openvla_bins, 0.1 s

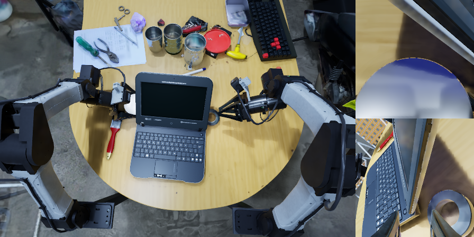R 156 -26 656, -90 18 39, 27 -49 83, 31. L -169 -54 742, 84 15 52, 0 96 -26, 92. Camera 723, 0 -27 -96

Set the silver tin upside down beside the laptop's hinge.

128 128 128 128 128 128 83 128 128 128 128 128 128 223
